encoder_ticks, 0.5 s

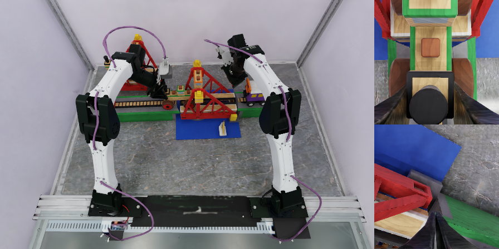R joints 15 139 134 -61 1 -14, 519 -177 100, 39 10 -91, 47 -88 10, 0. L joints -9 127 117 -68 51 75, 442 122 138, 0 -78 -62, -100 -1 0, 31. Camera -110 4 850, 49 3 -87, 1 -100 -3
2213,3627,3568,1353,2054,1884,0,1944,3491,3377,1278,2623,2898,31

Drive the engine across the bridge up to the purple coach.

2213,3627,3568,1353,2054,1884,0,1866,3504,3404,1353,2580,2774,18
